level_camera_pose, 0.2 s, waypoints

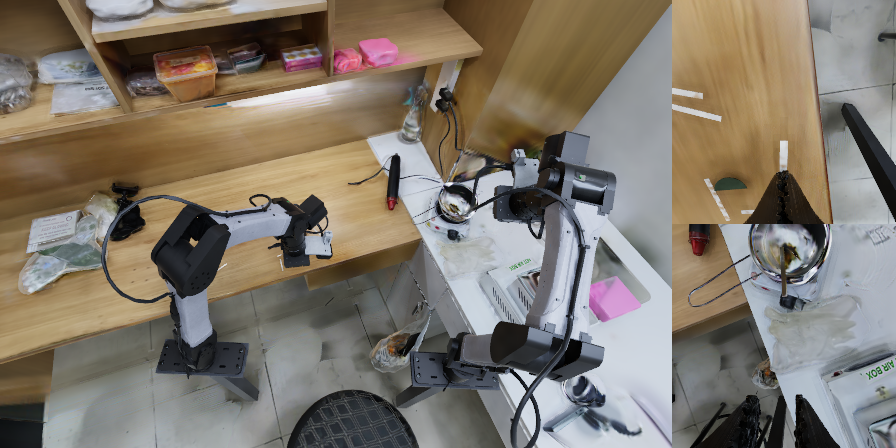R 371 595 431, 1 88 47, 100 2 -6, 20. L -85 877 448, 2 100 6, 13 6 -99, 2. Camera 917, 2 84 55, 100 -3 0
R593649358501588547600502494020 L479719362502600506513506401002

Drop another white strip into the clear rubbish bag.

L479717362506599508514507401000
